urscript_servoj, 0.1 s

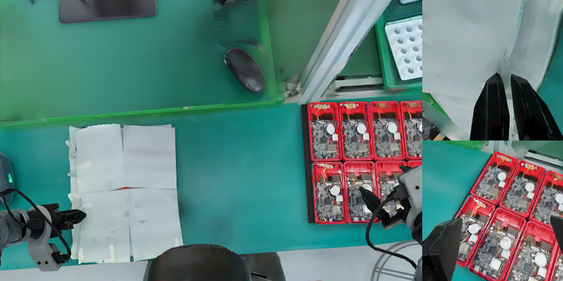R joints 20 -47 -59 -29 21 58 72, 187 -320 146, 69 30 -66, 39 -92 -1, 79. L joints -71 107 -101 -2 76 -42 35, 170 255 32, 14 -51 -85, 1 86 -52, 8. Camera 98 -5 939, 22 -1 -97, -7 -100 0
servoj([0.3547, -0.8125, -1.0210, -0.5019, 0.3590, 1.0193, 1.2644]) # right
rq_move(1) # right
servoj([-1.2473, 1.8613, -1.7560, -0.0269, 1.3293, -0.7395, 0.6057]) # left
rq_move(228) # left

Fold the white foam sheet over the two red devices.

rq_move(0) # right
rq_move(255) # left
